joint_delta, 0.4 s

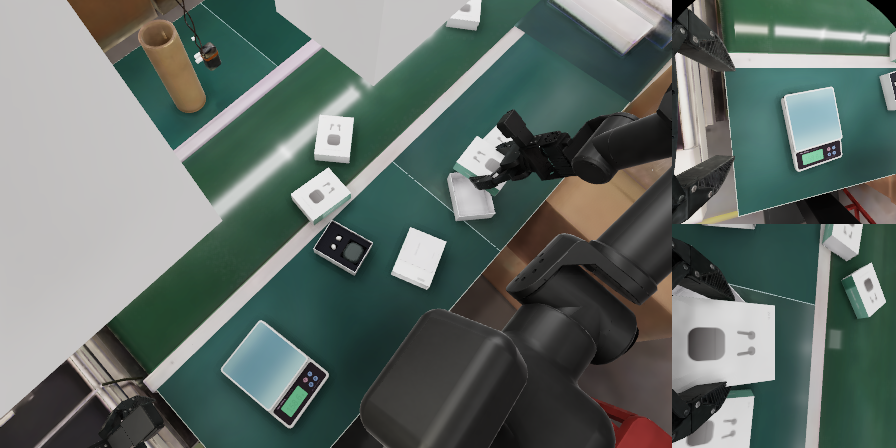R joints -11 -114 79 -109 -92 -15 8, 257 -580 80, 51 6 -86, 10 -100 -1, 97. L joints -109 90 -121 -117 18 14 -66, 341 334 160, -3 -37 -93, -100 9 0, 108. Camera 166 59 1075, 24 -25 -94, -72 -69 0

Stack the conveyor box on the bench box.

R495562517659441506583497 L500500500500500500500501
